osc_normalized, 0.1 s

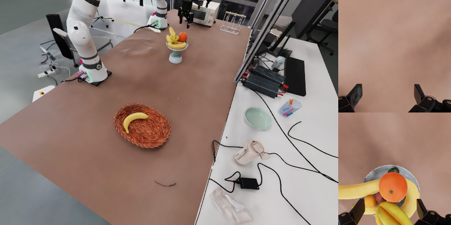R 447 41 287, 0 -1 -100, 88 -47 0, 86. L 468 421 309, -1 0 -100, -54 -84 1, 87. Camera 837 -1081 768, -21 54 -81, 90 44 6

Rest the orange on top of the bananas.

done
